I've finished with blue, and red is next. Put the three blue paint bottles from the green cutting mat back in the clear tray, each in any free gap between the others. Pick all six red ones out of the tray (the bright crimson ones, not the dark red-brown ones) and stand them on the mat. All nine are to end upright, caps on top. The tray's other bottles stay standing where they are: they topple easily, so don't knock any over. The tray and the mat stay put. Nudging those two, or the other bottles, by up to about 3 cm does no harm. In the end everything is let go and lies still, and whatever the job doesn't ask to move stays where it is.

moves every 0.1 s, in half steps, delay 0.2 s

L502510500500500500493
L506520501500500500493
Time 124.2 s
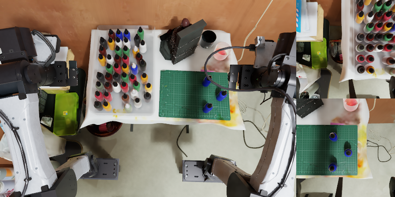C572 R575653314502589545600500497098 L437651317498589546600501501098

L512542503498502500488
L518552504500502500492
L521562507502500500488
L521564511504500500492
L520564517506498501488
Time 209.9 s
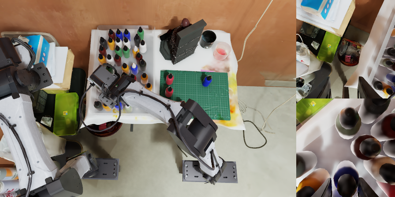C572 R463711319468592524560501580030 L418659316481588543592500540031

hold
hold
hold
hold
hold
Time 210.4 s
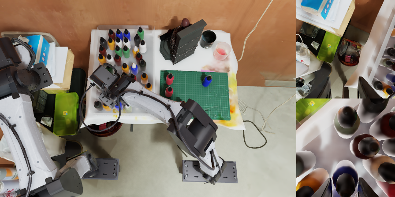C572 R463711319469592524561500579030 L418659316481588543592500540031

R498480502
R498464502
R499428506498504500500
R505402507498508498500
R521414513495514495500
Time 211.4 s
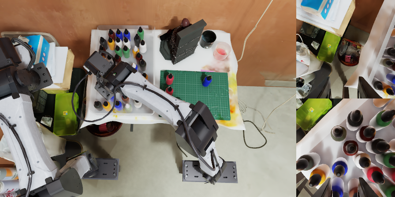C572 R465695323472593525566500575030 L418659316481588543592500540031

R534518520497508496500
R532520516495506495500
R527518511496504498500
R525520509496504498500
R521522509496504498500
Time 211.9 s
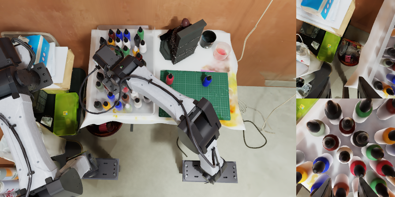C572 R471696327475594525571500571030 L418659316481588543592500540031

R517516510
R513512512498502500500
R515518510
R513520510498504500500
R511520507
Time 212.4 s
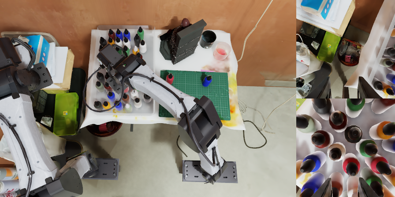C572 R474699328478595524573500569030 L418659316481588543592500540031

R507516507
R505512507
R505512505
R505512505
R505512505
R505510505
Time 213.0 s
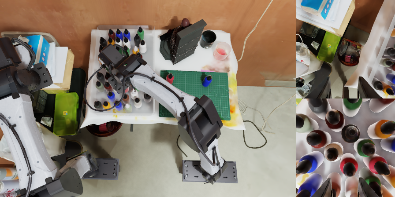C572 R475700329478595524573500568030 L418659316481588543592500540031

R504506502
R500506500
R498504498
hold
hold
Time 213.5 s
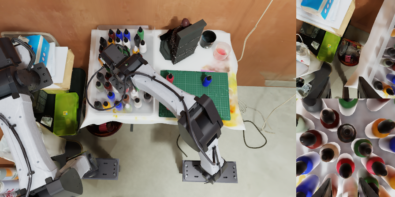C572 R476701330479595524574500567030 L418659316481588543592500540031

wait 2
R500520500
R502540502
R501556504
R499558506
R495534509
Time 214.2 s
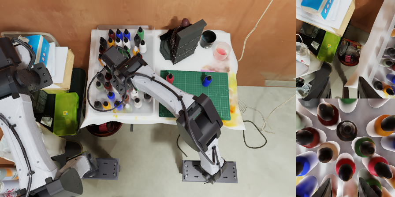C572 R477705329480595523574500567030 L418659316481588543592500540031

R493510511
R490492513505498505500
R495490509
R497492506
R497492506
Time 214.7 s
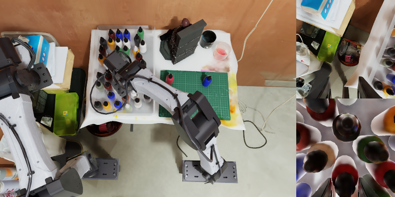C572 R477712330480595522574500567030 L418659316481588543592500540031

R498492504
R498494502
R498494502500498502470
R498494502500500502470
R498494502500500502480
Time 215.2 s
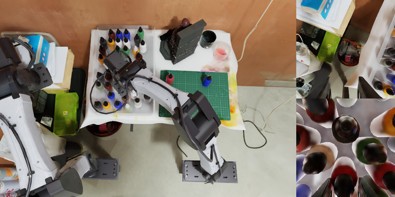C572 R477712330480595523574500567026 L418659316481588543592500540031

R498494502502500500480
R498494502502500500480
R498472502
R498450502
R498414500
R502392496
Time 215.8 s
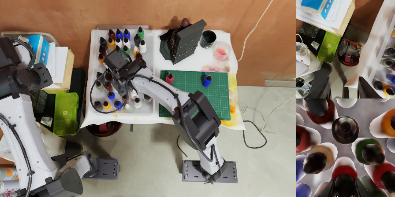C572 R477710331479595523574500567021 L418659316481588543592500540031

R509396491
R514410484497500496490
R521444478493500493490
R521466478491500491490
R516482482493500491490
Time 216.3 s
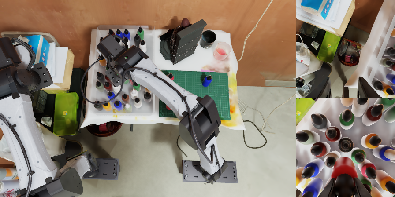C572 R474691333475593527574500567021 L418659316481588543592500540031

R514492486495500493490
R509506489495500493490
R507510491495500493490
R505508493
R502508496
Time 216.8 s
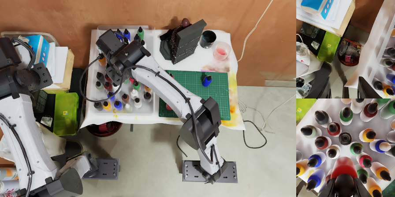C572 R476686331477594525574500567021 L418659316481588543592500540031

R502508496
R502508498
R500506498
hold
hold
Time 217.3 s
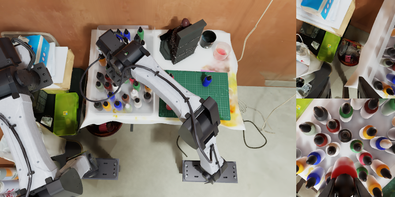C572 R476687331479595523574500567021 L418659316481588543592500540031

hold
R510494499
R520488498500504502490
R543482493500508502490
R568478490500512500490
R588470489502516502490
R592462491507516507490
R590464491509516507490
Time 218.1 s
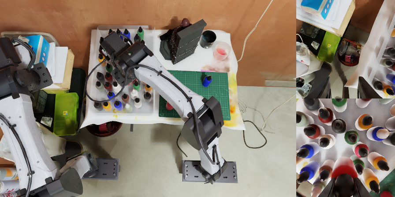C572 R481689330482596521575500566021 L418659316481588543592500540031

R586472492509516507490
R583478494507516507490
R586482492507516507490
R586482492507514505490
R586480490507514505490
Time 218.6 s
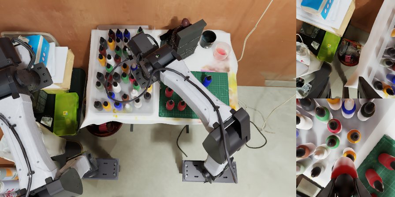C572 R502686328485596523583500556021 L418659316481588543592500540031

R584480490507512505490
R584484490507512505490
R584486488505512505490
R582488486505510505490
R578494485505510505490
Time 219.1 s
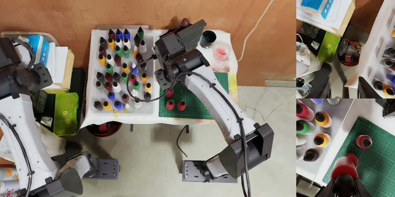C572 R518685327487596526589499546021 L418659316481588543592500540031

R572504485505510505490
R554526486505510505490
R537546490505510505490
R519560496505510505490
R508564503509510505490
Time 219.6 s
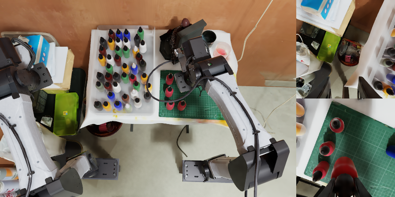C572 R536688324490596526593499536021 L418659316481588543592500540031

R501550510511510505490
R501540512513512506490
R500526516513510506490
R501526512512508503490
R501528508510506503490
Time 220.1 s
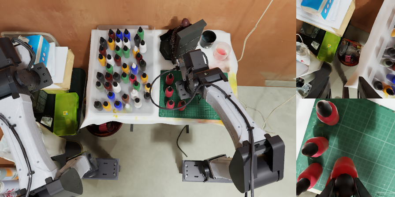C572 R538702322491596525595500532021 L418659316481588543592500540031

R501530506508504503490
R501522504506504501490
R501520504506504501490
R503520504504504500490
R504526500
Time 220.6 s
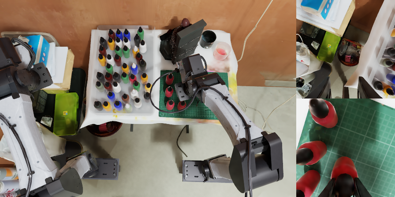C572 R538706323490596528595501531021 L418659316481588543592500540031

R504524500
R504522499
R504522499
R504522499
R504518499
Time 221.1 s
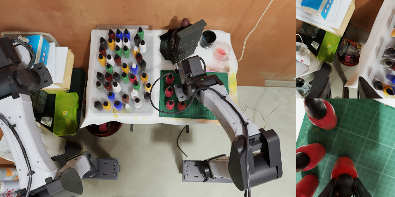C572 R537709324490595529595501531021 L418659316481588543592500540031

R504512499
R504508499
R504508497
R504506497502502500520
R504502499502502500520
